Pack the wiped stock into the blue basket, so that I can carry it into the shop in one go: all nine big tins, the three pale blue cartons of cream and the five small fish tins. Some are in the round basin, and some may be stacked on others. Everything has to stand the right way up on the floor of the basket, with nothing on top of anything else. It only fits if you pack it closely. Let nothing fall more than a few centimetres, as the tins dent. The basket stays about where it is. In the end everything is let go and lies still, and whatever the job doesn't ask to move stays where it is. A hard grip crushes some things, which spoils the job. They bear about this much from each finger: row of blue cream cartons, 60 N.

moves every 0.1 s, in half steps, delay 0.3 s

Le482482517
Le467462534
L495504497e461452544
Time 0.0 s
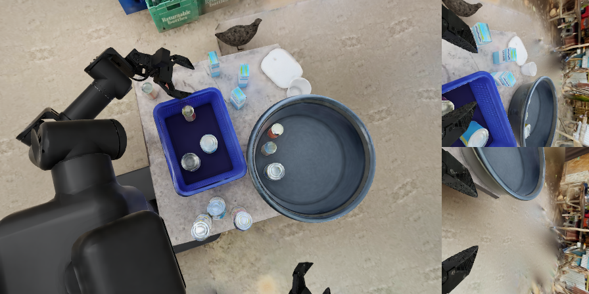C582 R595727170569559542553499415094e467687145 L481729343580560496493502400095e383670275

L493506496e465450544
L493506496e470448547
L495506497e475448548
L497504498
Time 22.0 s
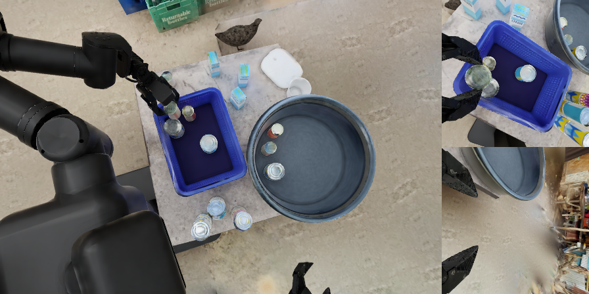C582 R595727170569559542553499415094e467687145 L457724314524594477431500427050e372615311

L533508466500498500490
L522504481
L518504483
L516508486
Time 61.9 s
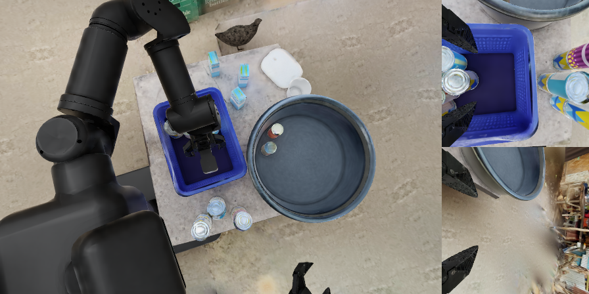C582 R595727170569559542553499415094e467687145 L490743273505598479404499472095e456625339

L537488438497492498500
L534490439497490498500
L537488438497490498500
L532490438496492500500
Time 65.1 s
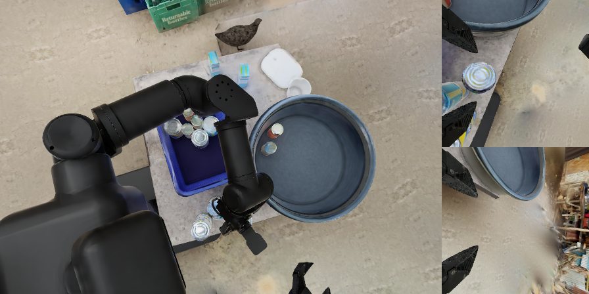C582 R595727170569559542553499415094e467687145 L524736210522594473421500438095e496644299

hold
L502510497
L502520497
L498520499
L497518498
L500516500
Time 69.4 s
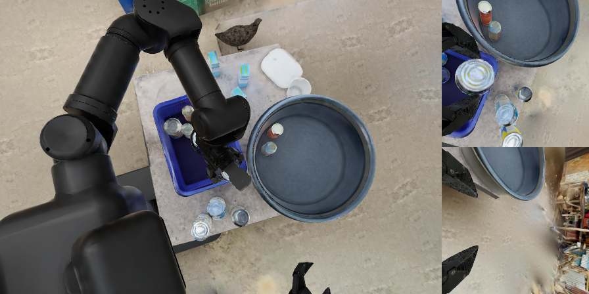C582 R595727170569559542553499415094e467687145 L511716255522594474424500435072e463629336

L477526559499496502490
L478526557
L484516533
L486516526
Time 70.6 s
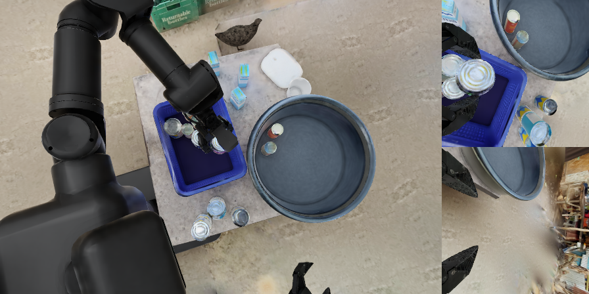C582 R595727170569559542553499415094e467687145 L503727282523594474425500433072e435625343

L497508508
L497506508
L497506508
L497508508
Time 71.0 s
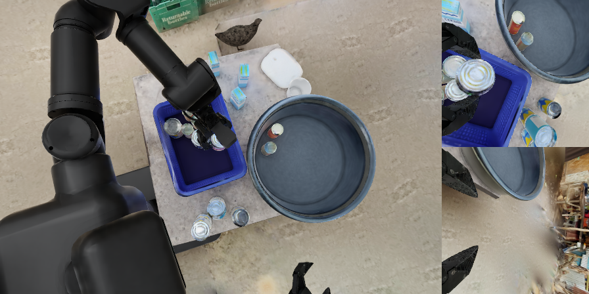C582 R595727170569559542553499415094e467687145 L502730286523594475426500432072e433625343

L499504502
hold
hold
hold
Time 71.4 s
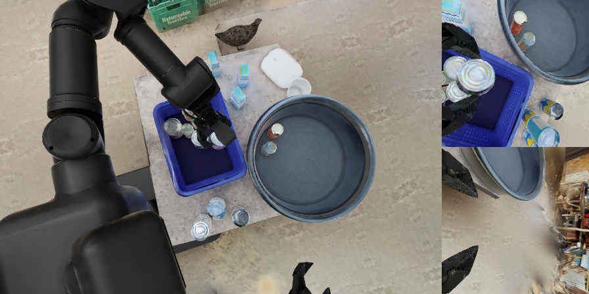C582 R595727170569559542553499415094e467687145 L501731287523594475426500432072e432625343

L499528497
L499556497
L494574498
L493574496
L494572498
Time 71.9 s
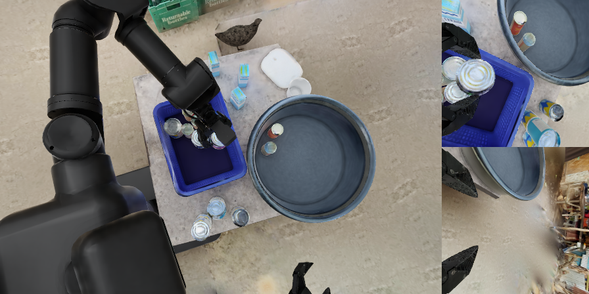C582 R595727170569559542553499415094e467687145 L502732287524594475427501432072e432625343

L493566500
L492544502
L493536500
L496534500
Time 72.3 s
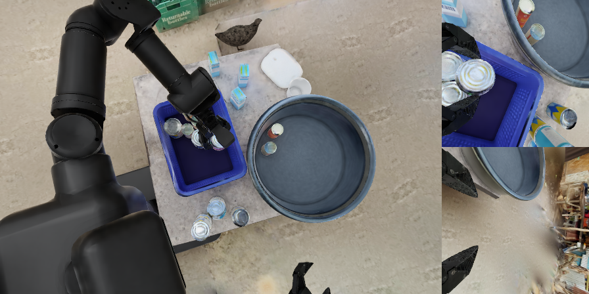C582 R595727170569559542553499415094e467687145 L501748288524594475427501432072e437631342

L494532498
L496522500
L499518497
L502516497
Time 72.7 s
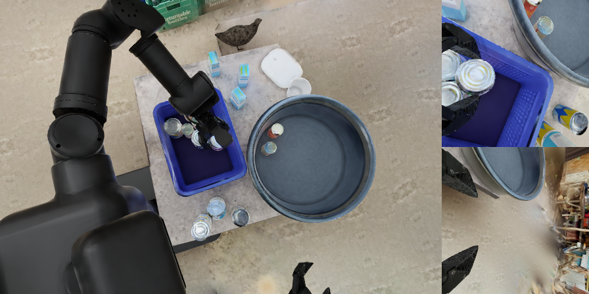C582 R595727170569559542553499415094e467687145 L500755288523594475427500432072e438634341

L499516497
L499514497
L499510497
L502510497
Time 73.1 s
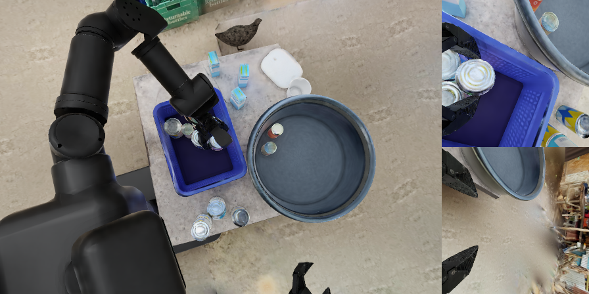C582 R595727170569559542553499415094e467687145 L500759289523594475427500432072e440636340

L502510497
L502508497498500499514
L500506496498500499512
L499504497500500500510
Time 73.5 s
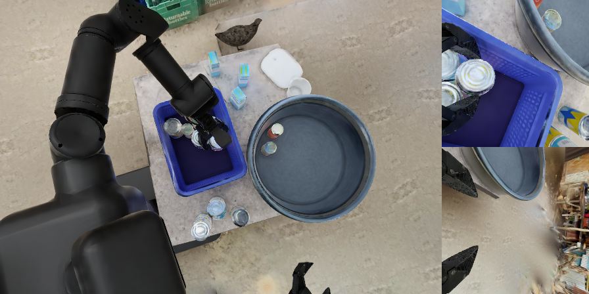C582 R595727170569559542553499415094e467687145 L500761289523594475427500432072e440637340

L497504498500500500505
L498504499
L498502499
hold
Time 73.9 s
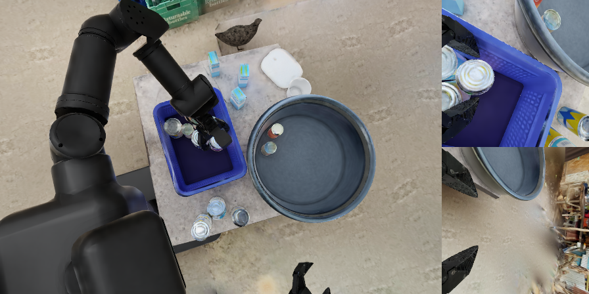C582 R595727170569559542553499415094e467687145 L500762288524594475427500432082e440638340

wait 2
L498492499
L498482499
L502462501
L504446505
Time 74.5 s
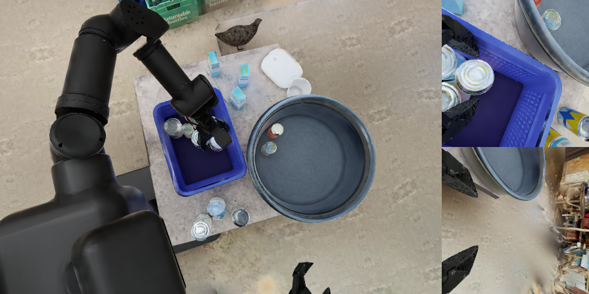C582 R595727170569559542553499415094e467687145 L500762288524594475427500432083e440637340

L522426507
L537412509500498500500
L562422513499496497490
L576438518500496496490
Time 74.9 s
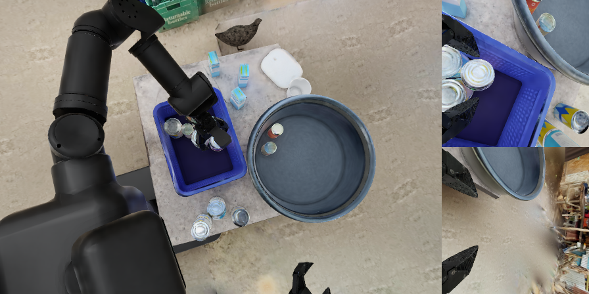C582 R595727170569559542553499415094e467687145 L499754288523594475427499432083e438634341

L575458517502498497492
L574466514
L571476514501498498500
L572480517
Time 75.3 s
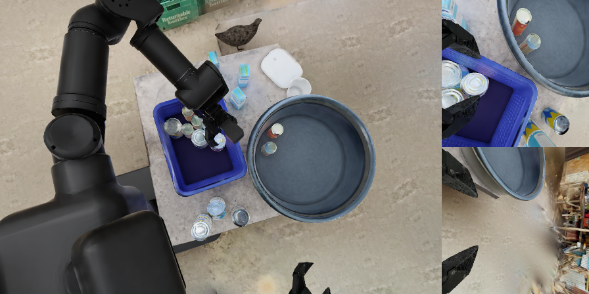C582 R595727170569559542553499415094e467687145 L507742290523594475428499430077e439630342

L573484515498496499500
L572486517
L572490517
L573494515501498498500
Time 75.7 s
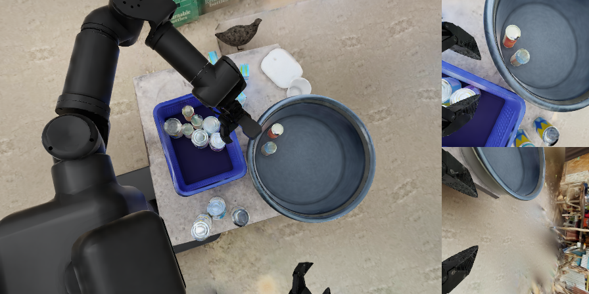C582 R595727170569559542553499415094e467687145 L523737293523594475429499430073e448630341

L573498515
L573500515501498498500
L573504515
L571508514501496498500
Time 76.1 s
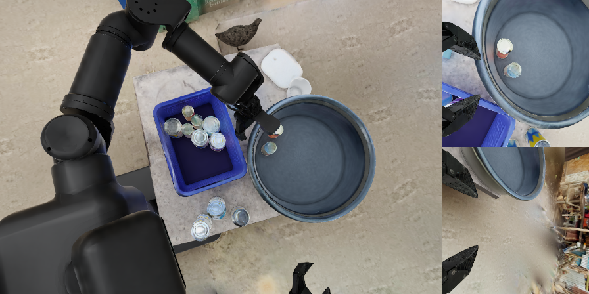C582 R595727170569559542553499415094e467687145 L536737296523594475430499429073e458631338

L569516515
L567520514
L540514508
L526520507
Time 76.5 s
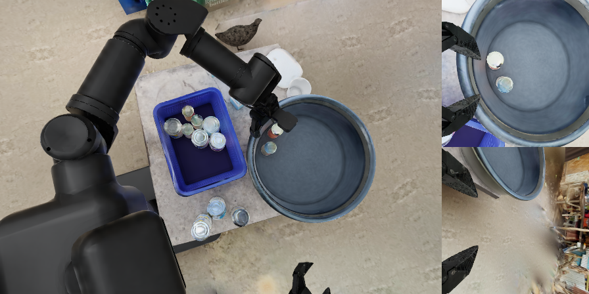C582 R595727170569559542553499415094e467687145 L550738299524594476431499428073e467632333

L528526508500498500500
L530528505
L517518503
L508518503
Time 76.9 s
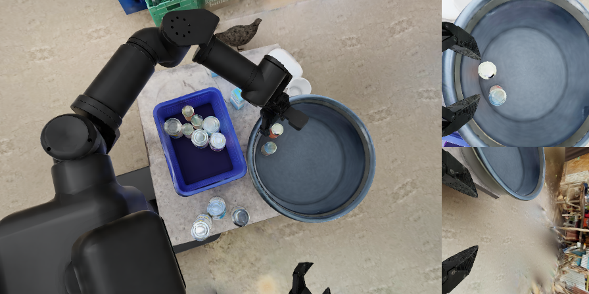C582 R595727170569559542553499415094e467687145 L558742301525594477432500427073e474635329

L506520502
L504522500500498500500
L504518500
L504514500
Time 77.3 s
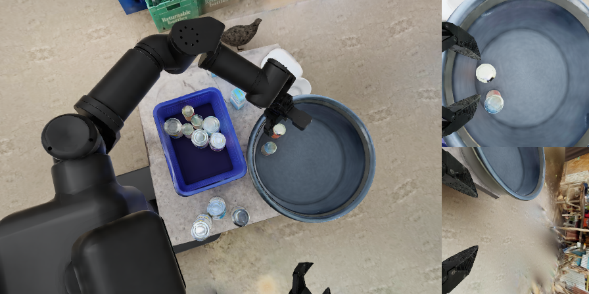C582 R595727170569559542553499415094e467687145 L562746301525594477432500427073e477637326

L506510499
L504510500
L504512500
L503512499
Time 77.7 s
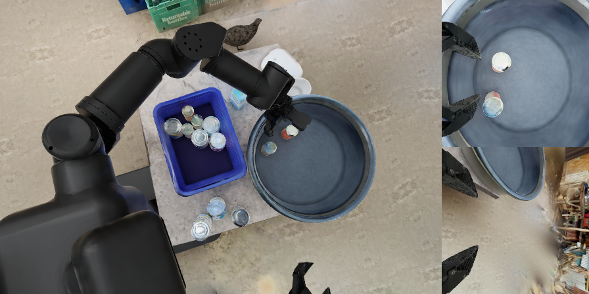C582 R595727170569559542553499415094e467687145 L563749302525594477433500426073e479639324

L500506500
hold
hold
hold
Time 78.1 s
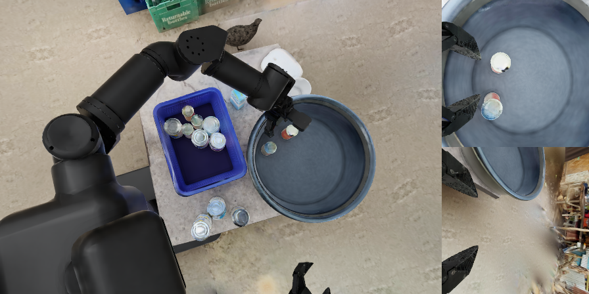C582 R595727170569559542553499415094e467687145 L564751302525594477433500426073e480640323

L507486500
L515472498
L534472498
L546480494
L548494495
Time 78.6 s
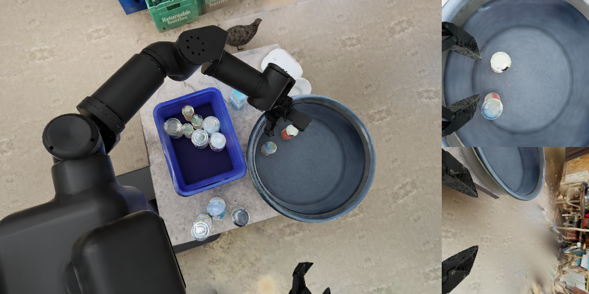C582 R595727170569559542553499415094e467687145 L564750302525594477433500426073e480640322

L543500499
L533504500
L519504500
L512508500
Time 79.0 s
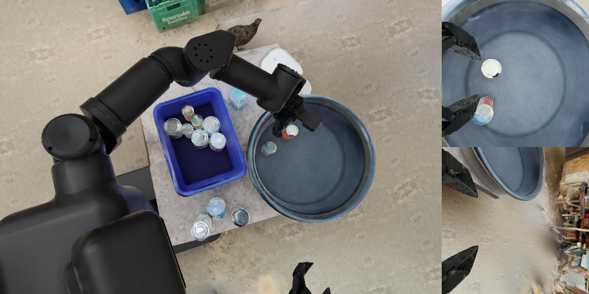C582 R595727170569559542553499415094e467687145 L572747301525594477433500426073e485639318

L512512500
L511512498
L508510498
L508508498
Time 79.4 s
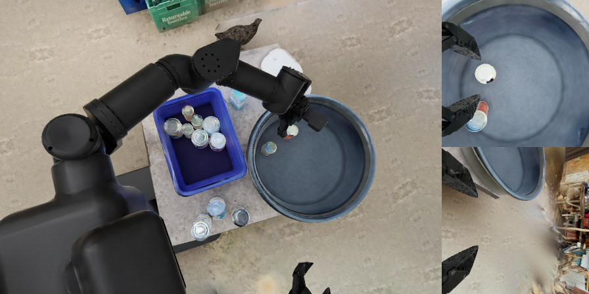C582 R595727170569559542553499415094e467687145 L576748301525594477433500426073e489641313

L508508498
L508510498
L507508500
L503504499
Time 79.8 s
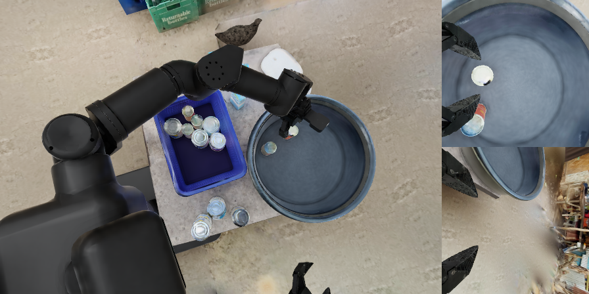C582 R595727170569559542553499415094e467687145 L578750301525594477433500426073e491642309

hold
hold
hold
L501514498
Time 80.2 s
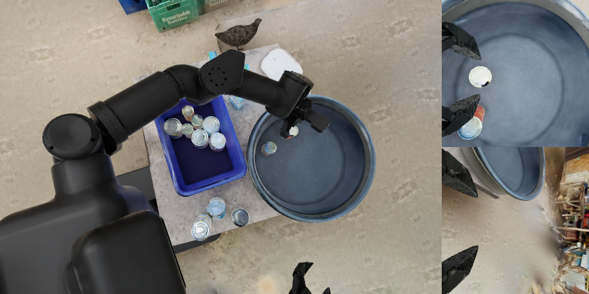C582 R595727170569559542553499415094e467687145 L579751300525594477433500426073e492643307

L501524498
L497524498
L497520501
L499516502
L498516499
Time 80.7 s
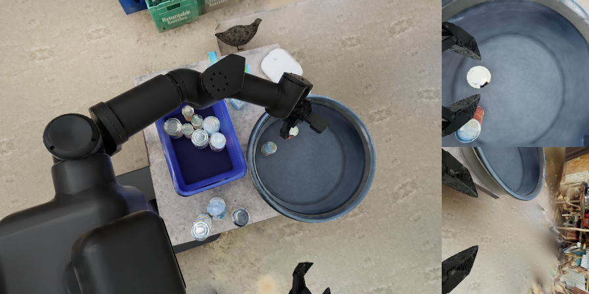C582 R595727170569559542553499415094e467687145 L579754300525594477433500426073e493645304

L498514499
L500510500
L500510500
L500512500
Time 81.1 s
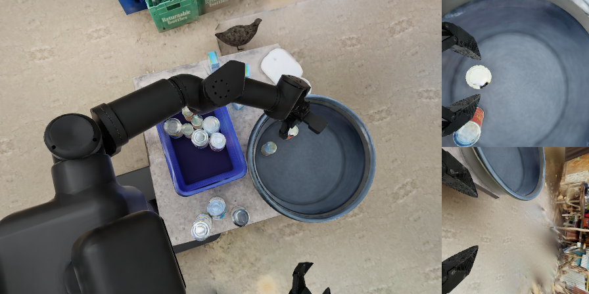C582 R595727170569559542553499415094e467687145 L579757300525594477433500426073e493647301

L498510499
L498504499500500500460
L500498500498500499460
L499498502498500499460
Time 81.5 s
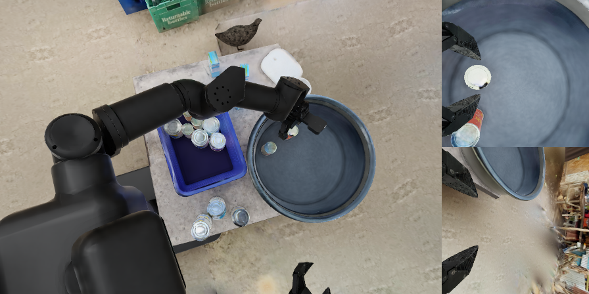C582 R595727170569559542553499415094e467687145 L579759300525594477433500426073e494649298

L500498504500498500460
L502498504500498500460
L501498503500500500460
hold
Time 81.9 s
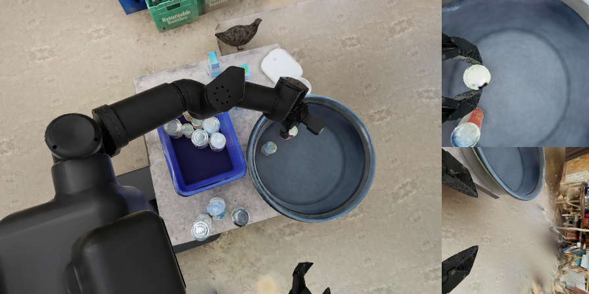C582 R595727170569559542553499415094e467687145 L579759300525594477432500426049e494649299

hold
hold
hold
hold
